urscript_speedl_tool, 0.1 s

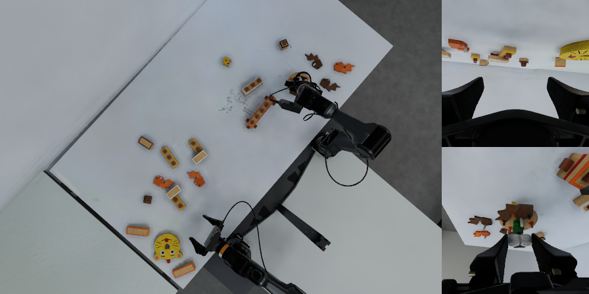R 324 1238 309, 15 87 48, -96 0 29, 45. L -91 1249 -276, -74 46 49, -52 7 -85, 100. Camera 1340, 0 100 4, 100 0 0

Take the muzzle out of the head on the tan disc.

speedl(in_tool([-0.020, 0.000, -0.035, 0.00, 0.00, 0.00]), a=5) # right
rq_move(255) # right
speedl(in_tool([0.000, 0.000, 0.000, 0.00, 0.00, 0.00]), a=5) # left
rq_move(0) # left
